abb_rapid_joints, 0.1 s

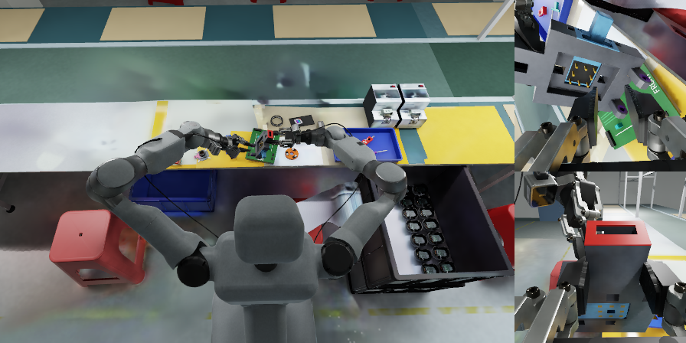R joints -151 -45 96 69 100 23 -69, 552 -31 243, 0 100 0, 100 0 1, 40. L joints 107 49 -64 -99 -31 -30 21, 528 48 206, 26 -70 -66, -46 51 -72, 23. Camera -160 26 1257, 47 -1 -88, -2 -100 0
T_ROB_R: MoveAbsJ [-151.1,-45.0,96.3,68.7,100.2,22.5,-69.1], vmax, fine, tool0;
T_ROB_R: g_MoveTo 39.9;
T_ROB_L: MoveAbsJ [107.4,48.9,-63.8,-98.8,-30.9,-29.7,20.5], vmax, fine, tool0;
T_ROB_L: g_MoveTo 22.9;

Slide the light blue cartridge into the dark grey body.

T_ROB_R: MoveAbsJ [-151.0,-45.0,96.2,68.6,100.2,22.4,-68.9], vmax, fine, tool0;
T_ROB_R: g_MoveTo 26.7;
T_ROB_L: MoveAbsJ [107.4,52.0,-64.7,-95.3,-42.2,-27.7,29.9], vmax, fine, tool0;
T_ROB_L: g_MoveTo 22.7;
